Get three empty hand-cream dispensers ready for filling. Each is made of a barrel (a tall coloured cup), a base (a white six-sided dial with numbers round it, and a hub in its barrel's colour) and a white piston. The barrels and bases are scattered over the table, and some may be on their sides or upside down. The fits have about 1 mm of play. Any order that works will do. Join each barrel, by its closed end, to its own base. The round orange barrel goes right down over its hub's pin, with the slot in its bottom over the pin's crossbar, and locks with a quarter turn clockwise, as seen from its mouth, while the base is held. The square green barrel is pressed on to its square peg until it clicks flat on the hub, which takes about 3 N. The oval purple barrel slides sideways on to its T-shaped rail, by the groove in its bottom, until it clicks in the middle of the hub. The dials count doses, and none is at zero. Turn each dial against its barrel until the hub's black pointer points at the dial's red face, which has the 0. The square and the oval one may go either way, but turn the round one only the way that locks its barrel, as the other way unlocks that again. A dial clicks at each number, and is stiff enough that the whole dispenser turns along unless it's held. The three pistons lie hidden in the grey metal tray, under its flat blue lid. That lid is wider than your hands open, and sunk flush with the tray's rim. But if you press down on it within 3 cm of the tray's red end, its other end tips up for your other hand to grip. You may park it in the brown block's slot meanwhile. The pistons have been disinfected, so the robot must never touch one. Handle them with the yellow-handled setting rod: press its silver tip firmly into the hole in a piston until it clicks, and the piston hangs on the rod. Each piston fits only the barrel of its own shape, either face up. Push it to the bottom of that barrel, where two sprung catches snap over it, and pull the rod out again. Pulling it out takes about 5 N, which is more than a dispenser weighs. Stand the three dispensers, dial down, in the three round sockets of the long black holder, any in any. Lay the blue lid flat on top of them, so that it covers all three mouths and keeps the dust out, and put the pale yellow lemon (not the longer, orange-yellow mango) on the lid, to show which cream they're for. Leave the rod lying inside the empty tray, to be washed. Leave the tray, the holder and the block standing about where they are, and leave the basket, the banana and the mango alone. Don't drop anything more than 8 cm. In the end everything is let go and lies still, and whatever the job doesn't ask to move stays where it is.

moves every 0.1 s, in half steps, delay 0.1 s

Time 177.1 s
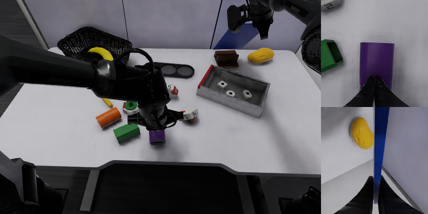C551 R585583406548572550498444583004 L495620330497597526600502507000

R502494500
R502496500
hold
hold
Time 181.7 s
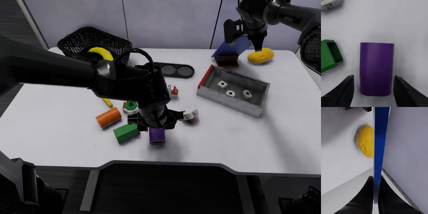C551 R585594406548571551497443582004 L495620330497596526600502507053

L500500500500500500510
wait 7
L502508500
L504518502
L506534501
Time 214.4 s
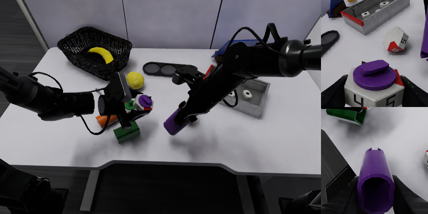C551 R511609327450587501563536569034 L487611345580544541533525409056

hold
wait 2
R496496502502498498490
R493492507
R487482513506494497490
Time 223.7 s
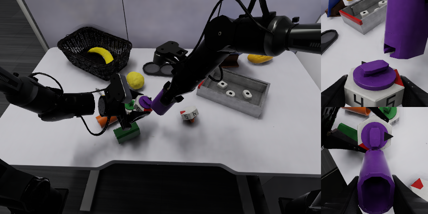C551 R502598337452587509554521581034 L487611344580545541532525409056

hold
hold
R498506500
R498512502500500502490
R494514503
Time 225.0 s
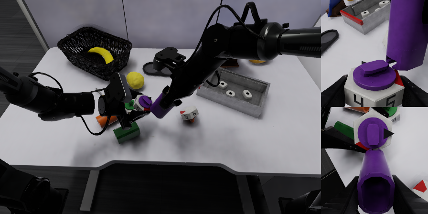C551 R501602337452587508554523581034 L487611345579545541533525409056

R492498503
R492500503
R492498501
R496498500
hold
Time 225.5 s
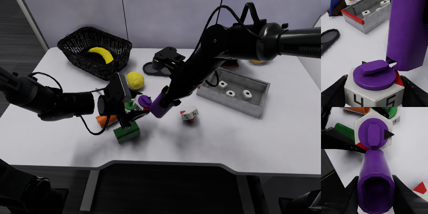C551 R500602337451587509554522581034 L487611345579545541533525409056

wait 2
R498500500500500502490
R496498500
R492496505
R491494507
R491494507
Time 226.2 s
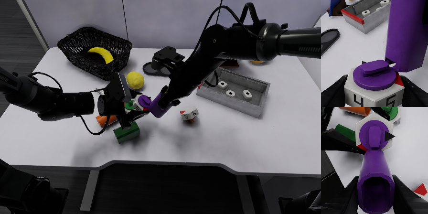C551 R500602337451586509554522581034 L487611345579545541533525409056

R489492509
R489490509
R489490509
R489490509
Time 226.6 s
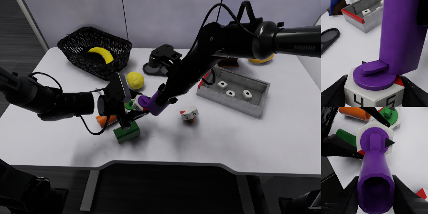C551 R498601339450586510554522581034 L487611345579545542533525409056

R487488511
R487488513 L504498500
R483486515 L504498498
R479482518 L504498498
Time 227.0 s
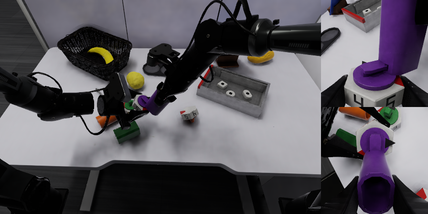C551 R498601339452587507554523581034 L486611345578546542534525409056

R479482518 L504498498
R500500500500500500490 L506498497
R500500500 L506498496
L506498496
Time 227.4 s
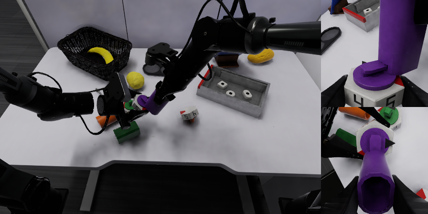C551 R497601339453588506553523581034 L486612346578546542534525409056

L506498497
L506498497
R500496504 L504498498
R503494506 L504496498
R503492506 L504496498
R504490506498502502490 L504496498
R499488510 L502496500
R491486513
R489486513
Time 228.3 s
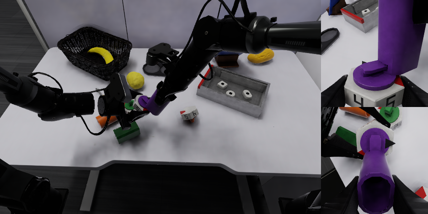C551 R498601339453588505553524581034 L487611345579545541533525409056

R485486517
R485490515 L496502502
R489494511 L494504504
R489494511 L494506504
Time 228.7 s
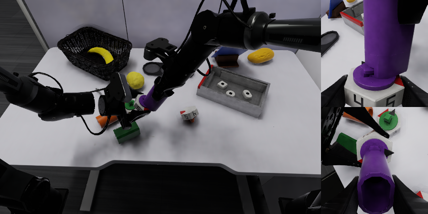C551 R496598341452587506553523582034 L488610345580544541533525409056

R489494511 L494504503
R491496509 L494504503
R489496511 L496504502
R489494511 L496504502
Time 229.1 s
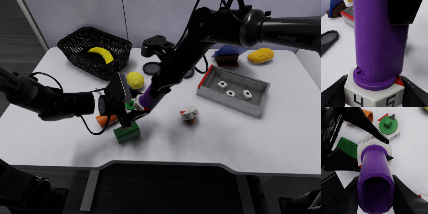C551 R494597343451587506553524581034 L487611345580544541533525409056

R493494509 L496504502
R493494507 L496502502
R491492509
R491492511
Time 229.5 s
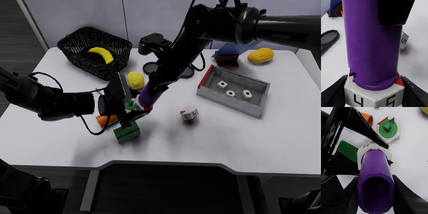C551 R493597344452588505553524581034 L487611345579545541533525409056

R489490511
R487488513
R487488513
R483484513 L502502496
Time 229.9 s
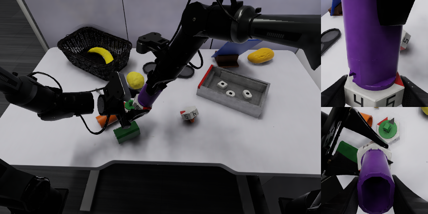C551 R492597345453588504553525581034 L487611346579545542535524409056

R481482516 L504502496
R481482516504500504490 L504502496
R483484513504500504490 L503502494
R485484511504502506490 L505502492
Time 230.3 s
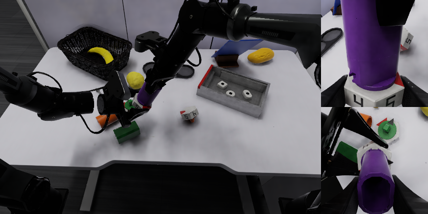C551 R491597346454589503553524581034 L486611346578545543536523410056

R485484509504502506490 L505502492
R485484509504502506490 L505502492504504502490
R485484509506502505490 L505502492504504502490
R487486509504502506490 L505502492504506502490
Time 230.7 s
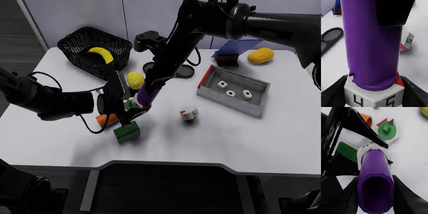C551 R491597346454589503553524581034 L486611347578544544537524410056

R487486507504502506490 L505504490502506502490
R487486507504502506490 L505502490
R487486507485538507490 L505502490502506502490
R487486507465574511490 L505502490
R487486507449602512490 L505502490
